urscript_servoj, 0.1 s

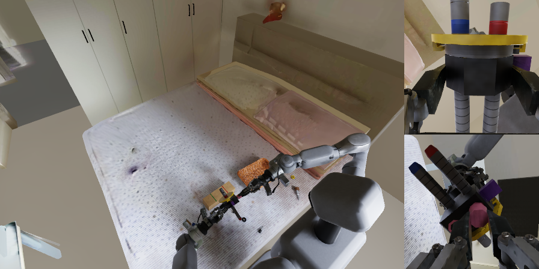R joints 52 24 -92 128 -6 21 -1, 345 61 500, 12 95 -29, 3 29 96, 20. L joints -19 -24 92 -94 -121 6 82, 361 124 463, 2 -92 39, -53 32 79, 64. Camera 41 520 1495, 56 -40 -73, -58 -81 0
servoj([0.9101, 0.4229, -1.5977, 2.2371, -0.0985, 0.3687, -0.0150]) # right
rq_move(196) # right
servoj([-0.3279, -0.4153, 1.6033, -1.6475, -2.1147, 0.1048, 1.4341]) # left
rq_move(70) # left

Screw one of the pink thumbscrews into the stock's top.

servoj([0.8928, 0.4214, -1.5828, 2.2402, 0.3792, 0.3109, -0.1743]) # right
rq_move(251) # right
servoj([-0.3283, -0.4186, 1.6035, -1.6492, -2.1107, 0.1048, 1.4357]) # left
rq_move(126) # left
